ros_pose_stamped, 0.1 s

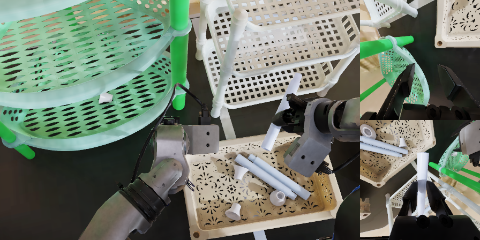R 260 -31 205, 36 37 -86, 44 74 51, 16. L 305 163 131, 42 -6 -91, -89 19 -42, 43. Camera 41 207 848, 37 -9 -92, -22 -98 1
right_pose: {position: {x: 0.2600, y: -0.0313, z: 0.2048}, orientation: {x: 0.268, y: 0.925, z: 0.236, w: 0.127}}
right_gripper: {position: 0.0160}
left_pose: {position: {x: 0.3048, y: 0.1629, z: 0.1306}, orientation: {x: -0.614, y: 0.759, z: -0.159, w: 0.147}}
left_gripper: {position: 0.0433}

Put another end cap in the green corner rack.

right_pose: {position: {x: 0.2761, y: -0.0421, z: 0.2163}, orientation: {x: 0.324, y: 0.894, z: 0.270, w: 0.154}}
right_gripper: {position: 0.0000}
left_pose: {position: {x: 0.2854, y: 0.1323, z: 0.1234}, orientation: {x: -0.589, y: 0.789, z: -0.153, w: 0.089}}
left_gripper: {position: 0.0439}
